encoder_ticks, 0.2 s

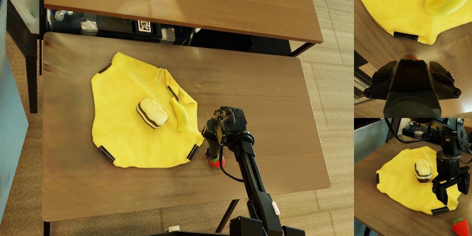R joints -18 11 19 -16 63 -71, 276 -134 80, -15 -23 -96, 87 -49 -2, 51. Camera 150 249 721, 26 -41 -88, -12 -91 39
1847,2172,2268,1862,2770,1241,51

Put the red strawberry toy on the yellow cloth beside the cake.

1727,2165,2329,1906,2675,1094,51
